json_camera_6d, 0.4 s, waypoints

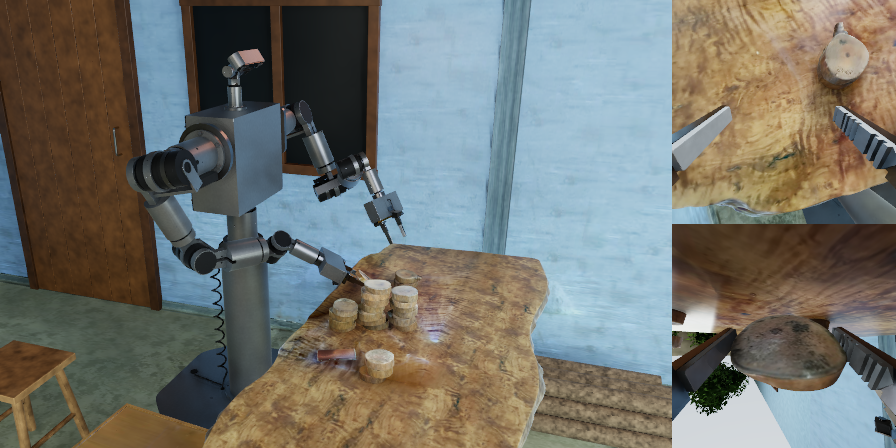R 81 179 1926, 86 44 25, -12 -30 95, 71. L 213 45 2103, 40 92 0, -62 27 -74, 78. Camera 880, 0 -94 -34
{"right": {"position": [0.081, 0.179, 1.926], "rotation": [-0.496, 0.843, 0.207, -0.119, -0.303, 0.946], "gripper": 0.071}, "left": {"position": [0.213, 0.045, 2.103], "rotation": [0.677, -0.295, -0.674, -0.617, 0.271, -0.738], "gripper": 0.078}}

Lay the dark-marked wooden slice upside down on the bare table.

{"right": {"position": [0.080, 0.199, 1.943], "rotation": [-0.501, 0.831, 0.243, -0.110, -0.340, 0.934], "gripper": 0.068}, "left": {"position": [0.213, 0.045, 2.103], "rotation": [0.677, -0.296, -0.674, -0.617, 0.271, -0.739], "gripper": 0.078}}
